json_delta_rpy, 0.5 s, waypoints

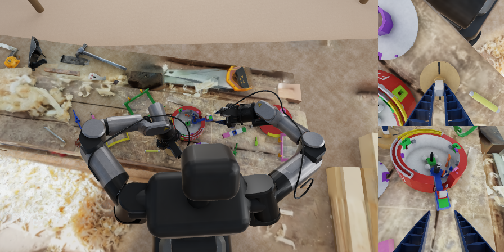R 414 -144 52, 14 71 -68, 98 -3 17, 40. L 268 99 49, -22 -14 -97, -53 85 0, 13. Camera -14 33 1271, 30 -2 -95, -5 -100 1

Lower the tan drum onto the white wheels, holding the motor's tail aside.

{"right": {"position": {"x": -0.1, "y": 0.1, "z": 0.0}, "rotation": {"roll": 0.0, "pitch": 0.0, "yaw": 0.1}, "grip": 0.40}, "left": {"position": {"x": 0.1, "y": 0.7, "z": 27.7}, "rotation": {"roll": 0.0, "pitch": -0.2, "yaw": 0.1}, "grip": 0.00}}
